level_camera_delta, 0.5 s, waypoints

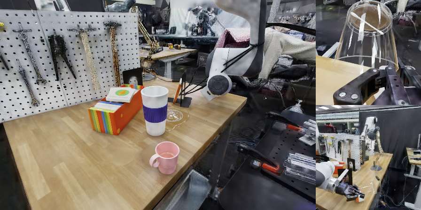R 345 286 788, 42 30 86, 90 -1 -44, 10. Camera 346, -1 46 89, 100 2 0

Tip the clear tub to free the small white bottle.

R499498503499500498490
